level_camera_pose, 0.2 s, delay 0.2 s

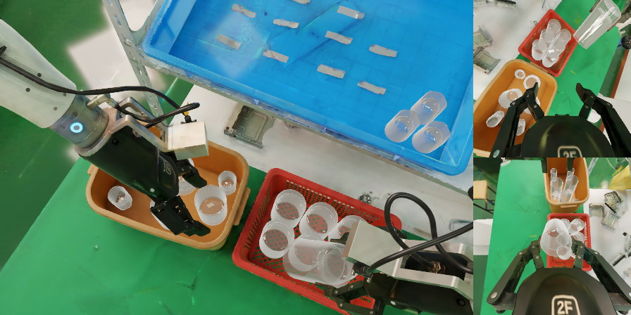R 142 625 80, -49 84 22, 39 -1 92, 65. L -54 653 175, 54 82 -21, 12 -32 -94, 90. Camera 886, 0 92 38, 100 0 0
R535656270451584522539499592065 L487663294554582479512468406090

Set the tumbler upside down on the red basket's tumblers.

R542662275478597510538499593024 L486675302529595491515486402090
